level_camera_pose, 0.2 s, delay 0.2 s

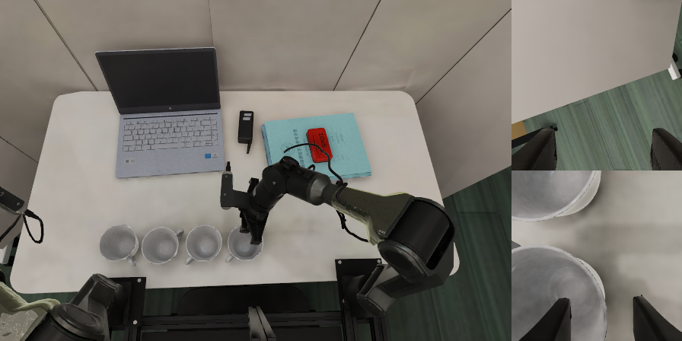R 11 762 179, -31 93 -20, -2 20 98, 33. L -568 624 158, -65 66 39, 56 75 -34, 54. Camera 864, 5 92 39, 100 -5 0
R503691295469593480498520598033 L358656290435566539556575466054

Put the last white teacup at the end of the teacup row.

R511674300473593477499523597034
